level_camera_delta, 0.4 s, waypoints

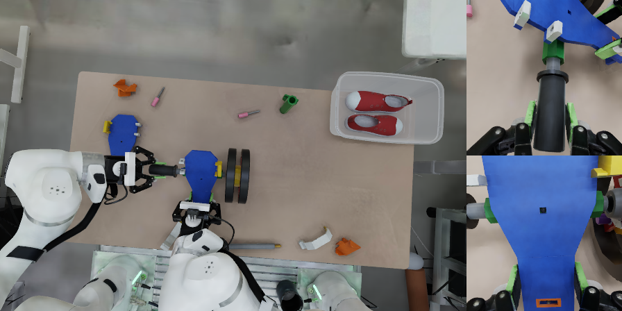R -100 748 -92, 5 77 64, 100 0 -7, 59. L -224 732 -9, 73 68 -5, -6 -1 -100, 33. Camera 819, 0 100 5, 100 0 0

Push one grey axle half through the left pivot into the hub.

R503501498502501499460 L505501499500500500467
